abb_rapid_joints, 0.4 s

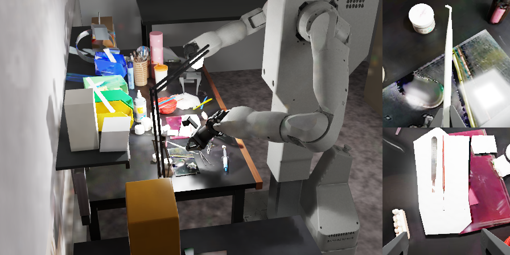R joints 11 -62 12 109 -20 -12 58, 422 -272 120, 13 73 -67, 98 -18 0, 59. L joints 37 58 -76 -114 74 25 -30, 503 133 70, 58 -33 -74, -50 -87 -1, 5. Camera 785 1741 1131, -15 -85 -51, -98 18 0
T_ROB_R: MoveAbsJ [10.9,-61.8,12.0,108.5,-20.1,-12.0,57.5], vmax, fine, tool0;
T_ROB_R: g_MoveTo 59.2;
T_ROB_L: MoveAbsJ [36.6,58.1,-75.7,-113.7,73.7,25.3,-30.1], vmax, fine, tool0;
T_ROB_L: g_MoveTo 5.0;

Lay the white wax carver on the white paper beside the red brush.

T_ROB_R: g_MoveTo 60.2;
T_ROB_L: MoveAbsJ [35.2,60.7,-75.7,-116.1,70.5,20.3,-28.8], vmax, fine, tool0;
T_ROB_L: g_MoveTo 0.4;
